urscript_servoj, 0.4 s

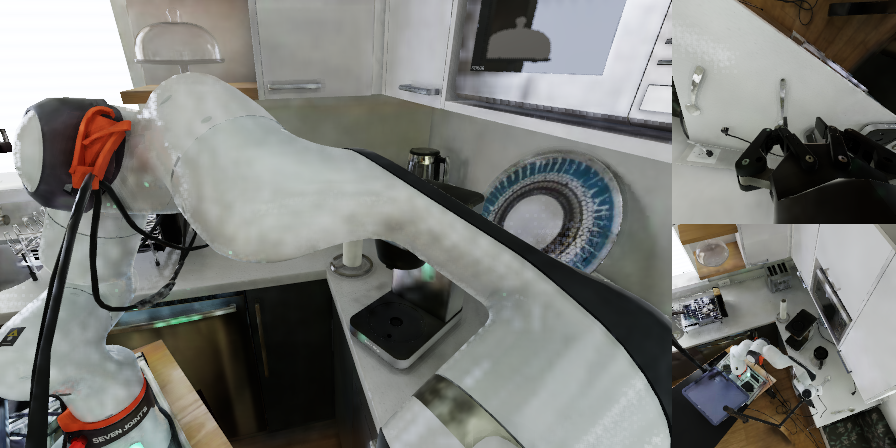R joints -40 28 -44 -97 50 113 -100, 247 -639 152, 42 -1 -91, 5 100 1, 54. Camera 26 -571 601, 61 66 -44, 72 -69 -2
servoj([-0.6940, 0.4831, -0.7672, -1.6944, 0.8759, 1.9800, -1.7498])
rq_move(98)

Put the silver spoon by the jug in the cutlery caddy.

servoj([-0.7957, 0.6204, -0.6907, -1.5999, 1.0080, 1.9898, -1.8379])
rq_move(99)
